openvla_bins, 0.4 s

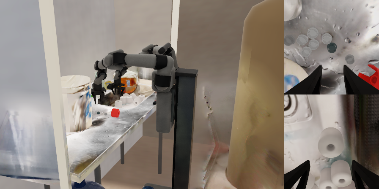R -198 -1 2358, 0 94 34, -82 -19 54, 63. L -293 51 1932, -2 94 34, 95 -10 31, 32. Base. Camera 796, 0 -94 -34

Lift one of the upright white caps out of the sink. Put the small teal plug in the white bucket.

129 137 129 127 128 128 179 128 138 132 128 128 128 95 128 128 128
